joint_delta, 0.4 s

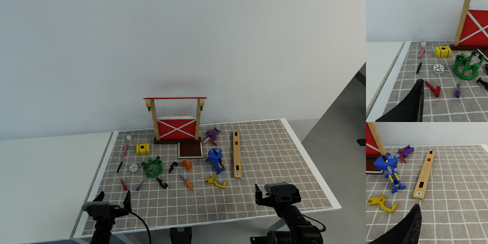R joints -2 13 -11 -1 30 -5, 178 -315 173, 87 -10 -49, -3 -99 15, 100. L joints 1 0 0 -10 21 2, 192 296 149, 96 -7 -28, -5 -100 7, 100. Camera -101 43 889, 67 -4 -75, -6 -100 0

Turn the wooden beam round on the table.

R529778272495621586485
